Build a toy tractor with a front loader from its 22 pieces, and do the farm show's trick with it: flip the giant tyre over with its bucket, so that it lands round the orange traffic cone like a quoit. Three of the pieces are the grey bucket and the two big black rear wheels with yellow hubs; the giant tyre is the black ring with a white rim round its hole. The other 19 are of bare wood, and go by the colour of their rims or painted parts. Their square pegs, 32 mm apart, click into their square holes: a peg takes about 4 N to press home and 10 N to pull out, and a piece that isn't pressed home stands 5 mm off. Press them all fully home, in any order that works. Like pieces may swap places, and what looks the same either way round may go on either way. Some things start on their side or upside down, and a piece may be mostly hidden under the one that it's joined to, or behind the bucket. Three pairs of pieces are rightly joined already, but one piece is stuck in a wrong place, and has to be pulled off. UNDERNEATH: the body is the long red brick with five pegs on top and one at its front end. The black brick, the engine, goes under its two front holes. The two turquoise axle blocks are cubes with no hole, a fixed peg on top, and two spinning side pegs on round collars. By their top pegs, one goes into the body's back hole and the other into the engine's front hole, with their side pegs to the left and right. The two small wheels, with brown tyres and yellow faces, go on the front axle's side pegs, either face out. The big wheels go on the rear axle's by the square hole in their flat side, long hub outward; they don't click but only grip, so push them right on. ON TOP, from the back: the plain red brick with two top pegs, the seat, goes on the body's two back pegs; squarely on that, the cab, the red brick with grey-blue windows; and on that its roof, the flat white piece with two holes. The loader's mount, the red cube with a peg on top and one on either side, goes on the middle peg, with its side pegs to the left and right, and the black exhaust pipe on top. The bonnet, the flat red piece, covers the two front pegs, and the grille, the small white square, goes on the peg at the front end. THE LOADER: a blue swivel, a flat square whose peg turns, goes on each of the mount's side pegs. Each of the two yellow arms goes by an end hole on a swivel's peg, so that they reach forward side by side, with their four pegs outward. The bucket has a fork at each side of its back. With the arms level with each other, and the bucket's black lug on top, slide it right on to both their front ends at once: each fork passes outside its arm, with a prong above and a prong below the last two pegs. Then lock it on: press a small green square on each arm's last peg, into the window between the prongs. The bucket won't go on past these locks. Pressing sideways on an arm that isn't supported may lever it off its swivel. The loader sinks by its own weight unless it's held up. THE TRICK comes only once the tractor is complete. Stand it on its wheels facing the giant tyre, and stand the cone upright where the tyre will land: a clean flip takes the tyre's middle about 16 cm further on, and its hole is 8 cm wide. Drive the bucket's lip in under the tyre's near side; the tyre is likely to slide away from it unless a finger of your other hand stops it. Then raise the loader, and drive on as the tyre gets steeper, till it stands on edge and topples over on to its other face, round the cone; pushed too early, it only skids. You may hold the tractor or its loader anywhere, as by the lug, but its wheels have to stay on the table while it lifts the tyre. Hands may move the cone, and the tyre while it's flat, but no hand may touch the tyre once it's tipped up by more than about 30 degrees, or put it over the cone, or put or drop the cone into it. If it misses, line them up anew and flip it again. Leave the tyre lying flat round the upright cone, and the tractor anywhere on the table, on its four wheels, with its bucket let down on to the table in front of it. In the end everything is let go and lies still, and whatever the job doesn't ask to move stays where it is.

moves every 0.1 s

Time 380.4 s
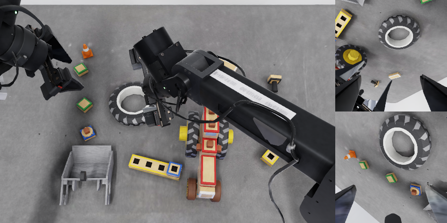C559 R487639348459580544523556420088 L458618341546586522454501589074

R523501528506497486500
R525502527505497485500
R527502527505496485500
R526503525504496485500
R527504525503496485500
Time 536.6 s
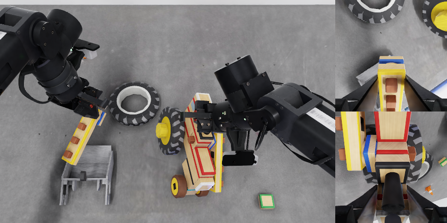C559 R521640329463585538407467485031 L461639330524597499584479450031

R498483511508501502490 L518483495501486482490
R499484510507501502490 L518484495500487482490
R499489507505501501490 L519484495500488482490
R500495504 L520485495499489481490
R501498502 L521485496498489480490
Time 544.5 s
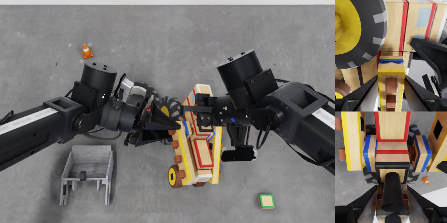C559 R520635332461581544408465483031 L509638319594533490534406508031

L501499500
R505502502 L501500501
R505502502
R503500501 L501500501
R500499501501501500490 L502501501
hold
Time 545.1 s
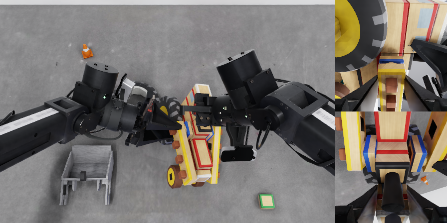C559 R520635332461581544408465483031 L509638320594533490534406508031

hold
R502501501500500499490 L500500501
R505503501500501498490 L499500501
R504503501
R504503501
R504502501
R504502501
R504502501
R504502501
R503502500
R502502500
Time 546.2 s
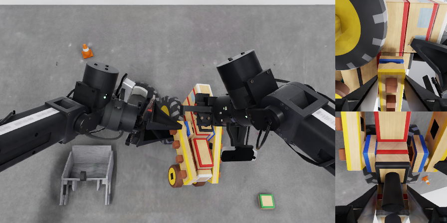C559 R520635332462581545407466483031 L509638320594533490534406508031

R501502500
hold
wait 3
R497498499500499502490 L504501500
R493496499500499504490 L508504501501500500490
R489494499500498505490 L511505502
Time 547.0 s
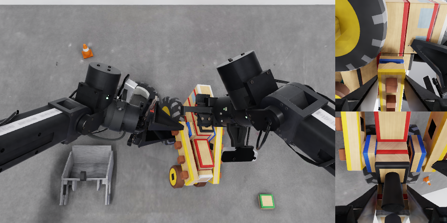C559 R521636332463582545407467484031 L510639320594533490534406508031

R487492499501498507490 L511504503502499501490
R484491498501497508490 L508503502
R484490498500496508490 L504502501
R484490498500496508490 L503501501
R487491498500497506490 L501500501
R489493498500497505490 L500499501500500500490
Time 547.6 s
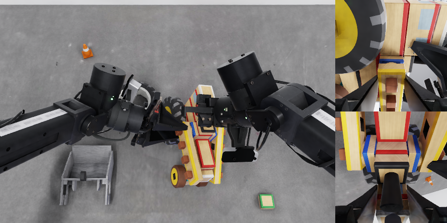C559 R521636332464582545407468485031 L512640320594534491535406507031

R492495499500498504490 L498499501
R492495499500498504490 L498499501
R495496499500498502490 L498498500
R498498500500499501490 L497498499499500499490
R498498500 L497498499
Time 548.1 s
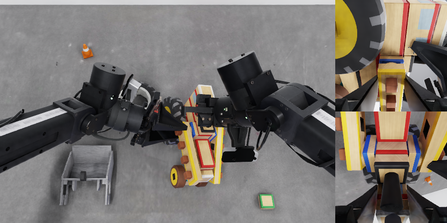C559 R521636332464582545407467484031 L512640320594534490535406507031

R498498500 L498498498
R498498500 L499498499
R498498500 L499498499
R498498500 L499498499
R499498500 L499498499
R499498500 L499498499
R499498501 L500498499
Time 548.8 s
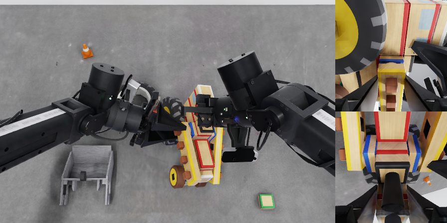C559 R521636332463581545407467484031 L511640320594534490534406507031

hold
hold
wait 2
L500500499504502501490
L500501499508503502490
L500502500510503503490
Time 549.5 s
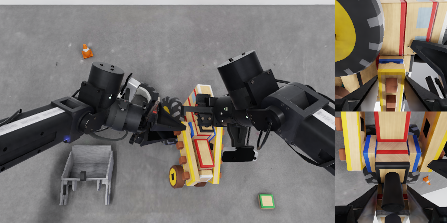C559 R521636332463581545407466484031 L511639320593534490534406503031

L499502501511503503490
L499502502508501502515
L500502502504500502515
L500502502502499502512
L499503502
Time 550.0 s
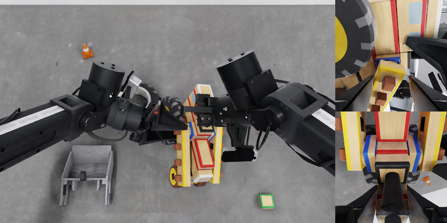C559 R521636332463581545407467483031 L511639320593536490535407493044

L499504503
L499504503
L500503502
L500502502
L500502502
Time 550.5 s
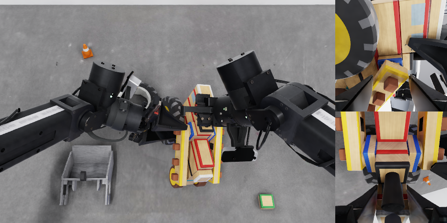C559 R521636332463581545407467483031 L511639320592537491537407493045

hold
hold
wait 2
L494498500
L488495501
L480491501500500500490
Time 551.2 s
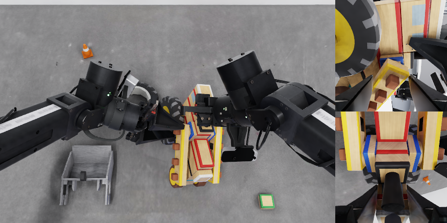C559 R520636332463581545407467483031 L508639320592538491538408493043

L475488500500501499490
R508500506498506497490 L471487498499499503494
R516500512496512495490 L470486496499497506500
R527500520496516492490 L470488493499496510500
R533500523495517491490 L470493492498495513500
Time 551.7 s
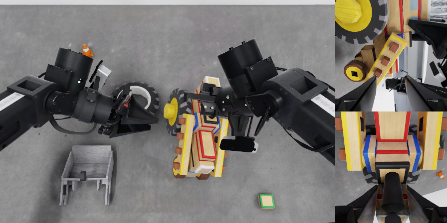C559 R526635338473584546404471497031 L495632320589546496546411495035

R526501516496512492490 L478497493498496510500
R526502515496511493490 L479499492498496511500
R529502517495512493490 L477499492498495513500
R528502516496511493490 L478498493499496512500
R531501517496512491490 L479500492499496513500
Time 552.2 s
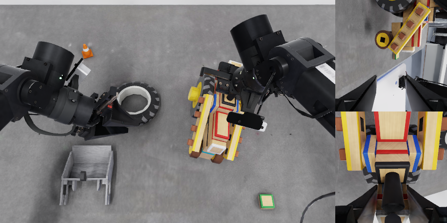C559 R538633347489588546404479517031 L485631318579562501562421499035

R532501518495513491490 L477502490498496515500
R528502515495511492490 L479501491498496513500
R531502515495512491490 L480503490498497513500
R534501517494513490490 L478505489499497515500
R529502513495511491490 L481504491499498513500
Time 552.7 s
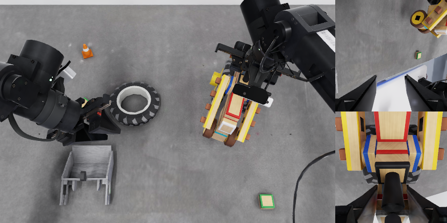C559 R549632358504591542407488535031 L475632314563577504577437503035

R529502510494513490490 L481505490499498515500
R529502510493515489490 L478507488498498518500
R521504505494511491490 L475510486498498520500
R514505496495505493490 L475512486498499520500
R509504492496501495490 L476515487498499521500
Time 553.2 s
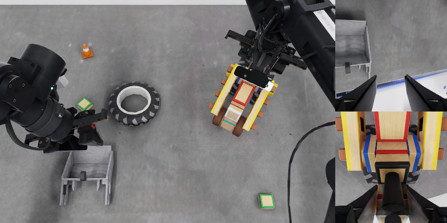C559 R556632363516592537413495549031 L466636309538592503592462504035

R507503493497500496490 L477517487498500521500
R506503495497500496490 L478521487498500521500
R506502494497500496490 L479524487498500520500
R506501495498500496490 L486516492498500513500
R504501498499500497490 L490514495499500510500
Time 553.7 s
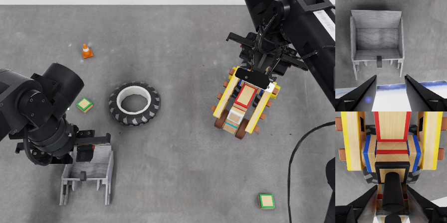C559 R557632362518592535413498550031 L458644305512599501599488501035

R502501499 L492517495499500509500
L492518495499499509500
L494514497499499508500
L495511498499499506500
L496509499500499504500
